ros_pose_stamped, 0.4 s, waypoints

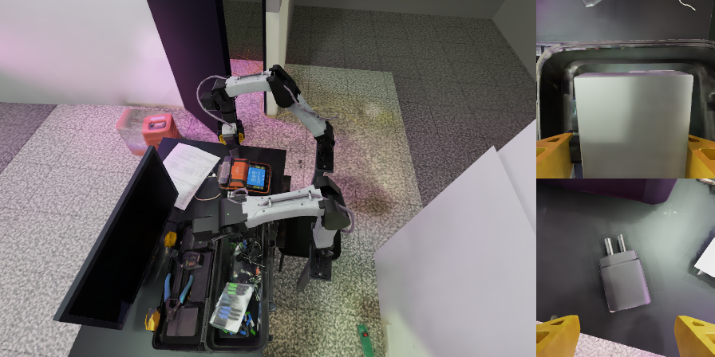R 416 -179 73, -13 44 -89, 96 27 -1, 59. L 288 246 181, 7 -35 -93, -99 -14 -3, 59. Camera 154 534 985, 7 -51 -86, -99 -14 0
right_pose: {position: {x: 0.4155, y: -0.1793, z: 0.0726}, orientation: {x: -0.589, y: -0.772, z: -0.139, w: 0.193}}
right_gripper: {position: 0.0588}
left_pose: {position: {x: 0.2880, y: 0.2465, z: 0.1810}, orientation: {x: 0.739, y: -0.649, z: 0.145, w: 0.108}}
left_gripper: {position: 0.0592}

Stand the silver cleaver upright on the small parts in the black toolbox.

right_pose: {position: {x: 0.4154, y: -0.1792, z: 0.0724}, orientation: {x: -0.590, y: -0.772, z: -0.138, w: 0.193}}
right_gripper: {position: 0.0581}
left_pose: {position: {x: 0.2764, y: 0.2438, z: 0.1223}, orientation: {x: 0.741, y: -0.647, z: 0.134, w: 0.119}}
left_gripper: {position: 0.0180}
